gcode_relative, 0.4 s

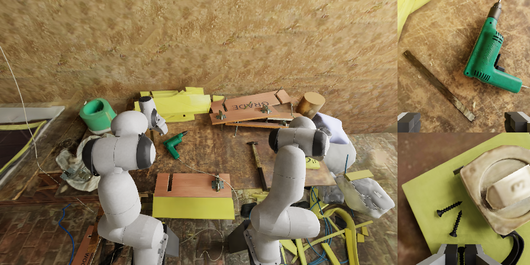R 449 -724 48, 0 0 -100, -57 -82 0, 6. L 598 305 213, -1 0 -100, -55 -84 0, 76. Camera -117 35 1091, 62 -2 -79, -4 -100 -1

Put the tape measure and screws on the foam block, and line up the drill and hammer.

T1 G91 G1 X0.6 Y-1.1 Z-0.9 A0.0 B0.0 C0.0 S18.6
T2 G91 G1 X0.0 Y0.0 Z0.0 A0.0 B0.0 C0.0 S78.0
